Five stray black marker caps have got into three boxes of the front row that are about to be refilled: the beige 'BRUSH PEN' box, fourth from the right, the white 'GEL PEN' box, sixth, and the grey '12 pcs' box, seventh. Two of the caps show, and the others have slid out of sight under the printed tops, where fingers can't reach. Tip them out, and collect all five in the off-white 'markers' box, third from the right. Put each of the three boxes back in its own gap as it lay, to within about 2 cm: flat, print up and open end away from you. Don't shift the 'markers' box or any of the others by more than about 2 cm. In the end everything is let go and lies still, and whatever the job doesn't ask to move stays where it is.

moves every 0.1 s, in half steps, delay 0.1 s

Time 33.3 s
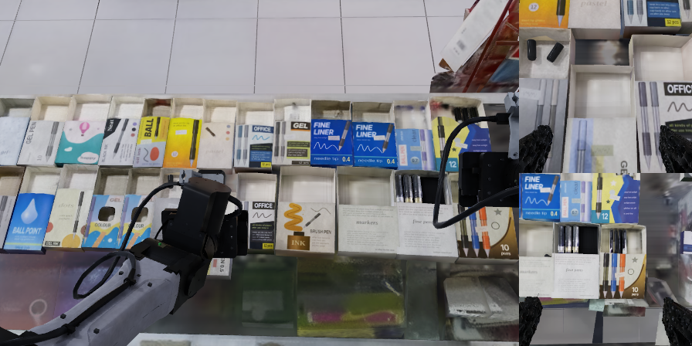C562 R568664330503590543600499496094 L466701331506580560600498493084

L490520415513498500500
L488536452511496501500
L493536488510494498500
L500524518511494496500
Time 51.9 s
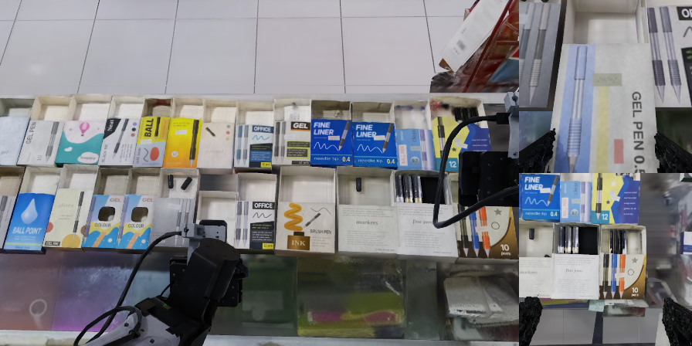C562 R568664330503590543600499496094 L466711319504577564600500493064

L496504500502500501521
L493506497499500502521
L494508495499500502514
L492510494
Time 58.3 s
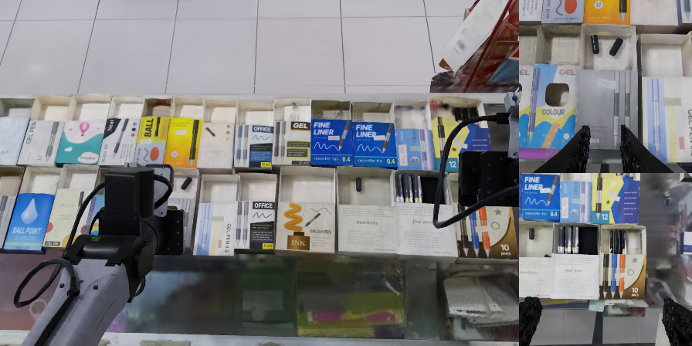C562 R568664330503590543600499496094 L448695331504584554600500494026

hold
hold
hold
hold
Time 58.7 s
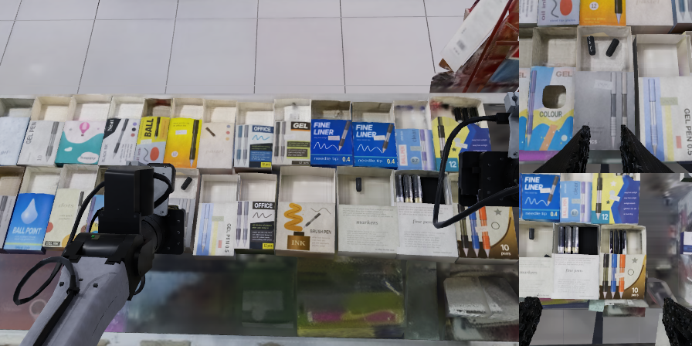C562 R568664330503590543600499496094 L448695331505584554600499492026

hold
L501504530
L502508561
L501506563
L501506576507498499500
L502508583512498499500
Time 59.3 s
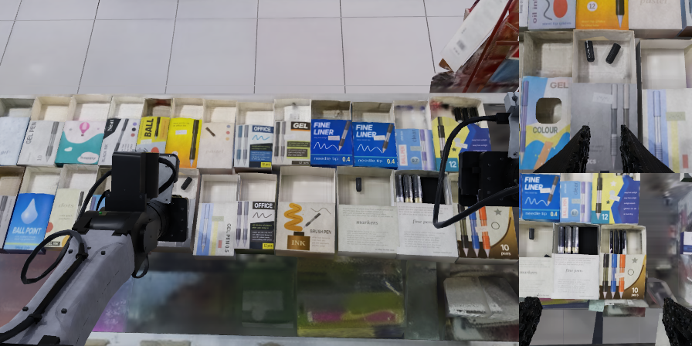C562 R568664330503590543600499496094 L448698336505587549600499492026

L503508577512500499500
L505522573512500499500
L504534571512500499500
L504530562512500499500
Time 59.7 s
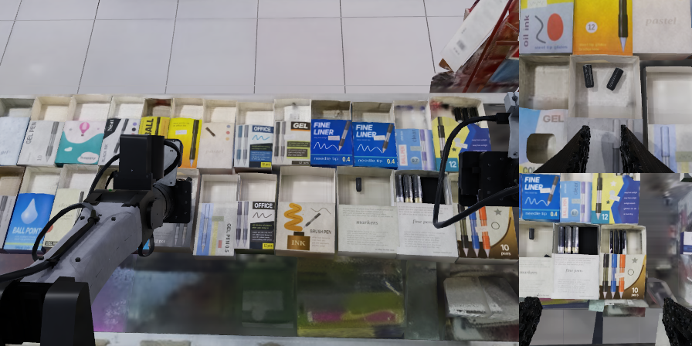C562 R568664330503590543600499496094 L449702345505587549600499493026

L502528546512500499500
L501520534513500500500
L501516521513500500500
L501518503511500501500
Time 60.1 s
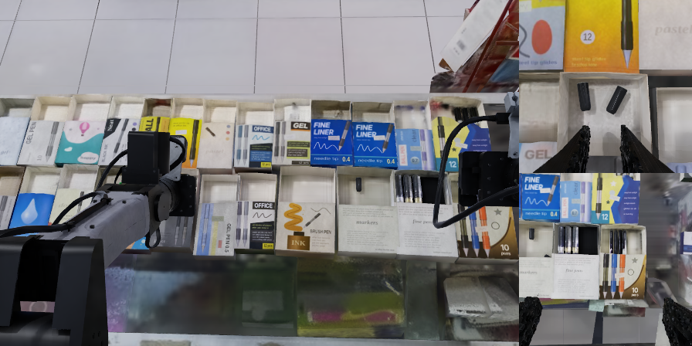C562 R568664330503590543600499496094 L449708350505586550600499493026

L499512475509500500500
L498512454
L497500445
L497498437
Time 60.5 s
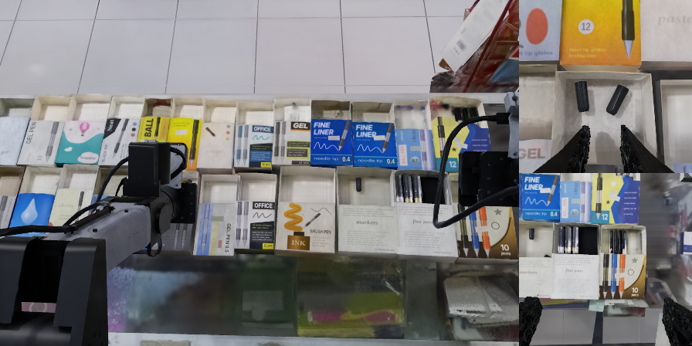C562 R568664330503590543600499496094 L449710348505585553600499493026

L496500434
L496502434
L497504447
L498506459
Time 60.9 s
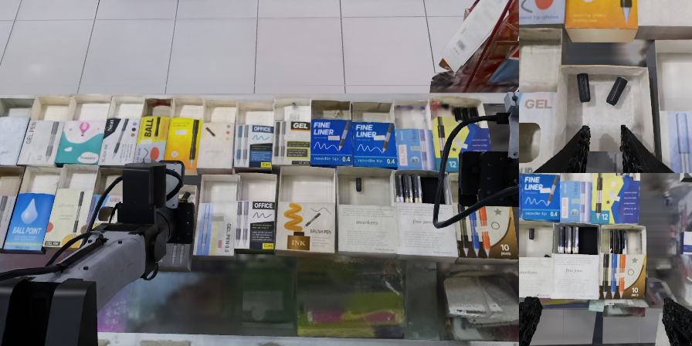C562 R568664330503590543600499496094 L448709339505584554600499493026

L498482463
L497456456
L496448434504500500540
L496454416509500500540
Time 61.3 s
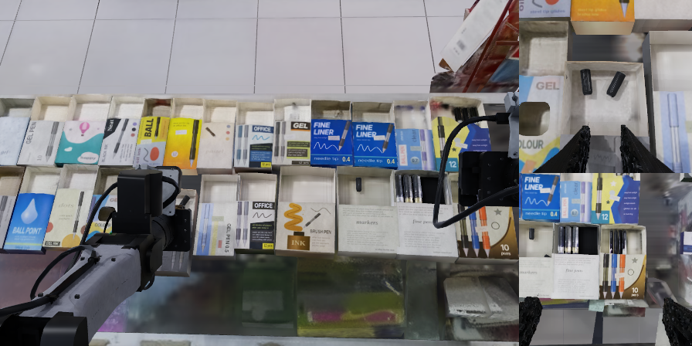C562 R568664330503590543600499496094 L448704336505583556600499493035

L496480411507500499540
L497518405504500500519
L496542407507500499511
L496546420507500499500
